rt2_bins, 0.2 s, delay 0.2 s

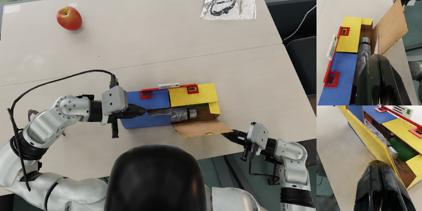R 175 -190 111, 38 86 -35, 91 -40 -1, 0. L 213 44 204, 14 -89 -44, -99 -17 2, 0. Camera 76 3 671, 31 0 -95, 0 -100 0

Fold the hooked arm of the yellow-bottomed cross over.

0 142 130 128 128 128 131 255 128 128 128 128 128 128 255
